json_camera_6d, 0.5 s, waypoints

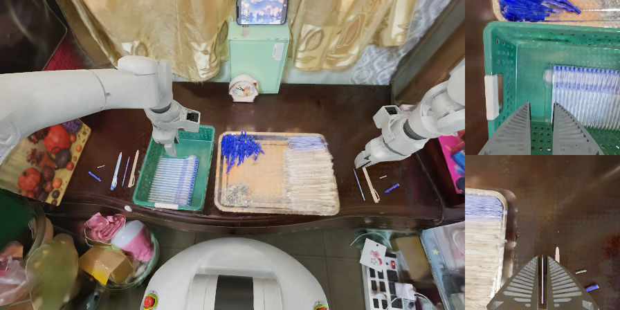R 419 30 737, 1 37 93, 100 -7 2, 12. L -199 -25 776, -9 42 90, -4 91 -42, 43. Camera 722, -2 -46 -89
{"right": {"position": [0.419, 0.030, 0.737], "rotation": [-0.072, -0.925, 0.372, 0.997, -0.070, 0.019], "gripper": 0.012}, "left": {"position": [-0.199, -0.025, 0.776], "rotation": [0.996, 0.073, 0.061, -0.040, 0.906, -0.422], "gripper": 0.043}}

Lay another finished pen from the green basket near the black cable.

{"right": {"position": [0.419, 0.030, 0.737], "rotation": [-0.072, -0.925, 0.372, 0.997, -0.070, 0.019], "gripper": 0.013}, "left": {"position": [-0.198, -0.012, 0.798], "rotation": [0.995, 0.079, 0.057, -0.047, 0.905, -0.422], "gripper": 0.045}}
